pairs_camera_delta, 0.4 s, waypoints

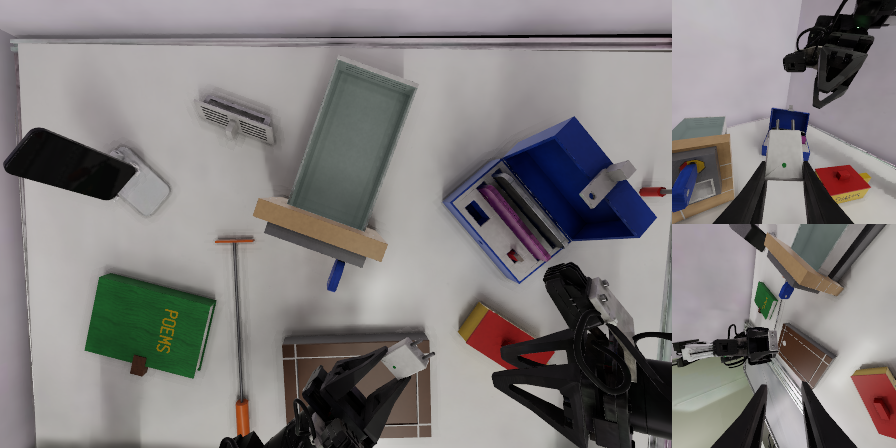R 172 142 345, -76 5 65, 60 -33 73, 36. L 63 168 412, 71 -69 -15, 69 72 -9, 34. Camera 599, -2 8 -100

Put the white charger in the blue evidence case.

R: position x=-11 y=+1 z=-9 rotation rx=+0.8 ry=-2.7 rz=+0.0 grip=+1 | L: position x=+24 y=-1 z=-18 rotation rx=+3.3 ry=+2.7 rz=+4.1 grip=-11
